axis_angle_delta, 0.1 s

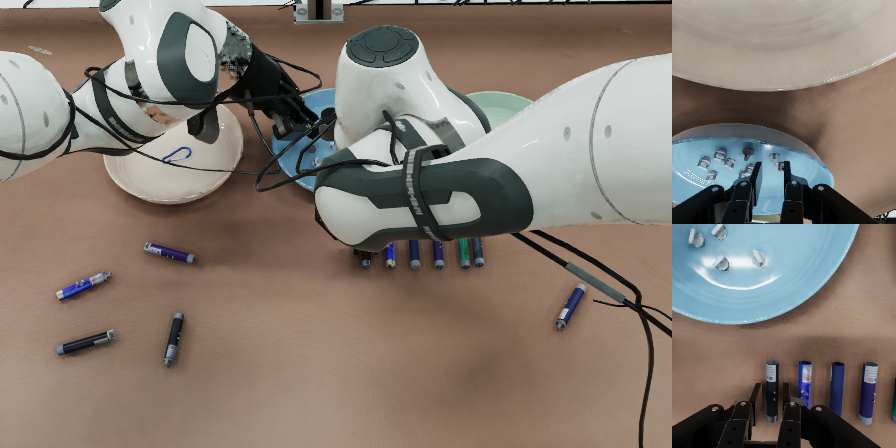R 517 -56 15, 1 0 -100, 0 -100 0, 24. L 714 17 32, 12 -57 -81, 98 19 1, 25. Camera -8 -2 854, 55 -1 -83, -1 -100 1

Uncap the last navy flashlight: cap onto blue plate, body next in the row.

right position: -0.2 -0.1 0.5; rotation: -0.28 0.37 0.89 0.4; gripper: 2.5
left position: -0.2 -0.2 0.3; rotation: -0.10 0.84 0.53 0.6; gripper: 2.5
